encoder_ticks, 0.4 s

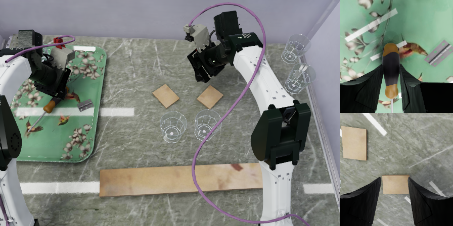R joints 12 136 127 -53 -19 -30, 526 -149 99, 36 41 -84, 74 -68 -1, 49. L joints 4 129 103 -47 14 28, 474 326 29, 30 -21 -93, -43 -90 6, 28. Camera -5 3 856, 45 -5 -89, -1 -100 6
2183,3593,3498,1441,1835,1709,49,2099,3519,3222,1512,2206,2370,28

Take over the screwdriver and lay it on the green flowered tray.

2184,3576,3477,1446,1835,1707,49,2102,3509,3192,1530,2169,2386,0
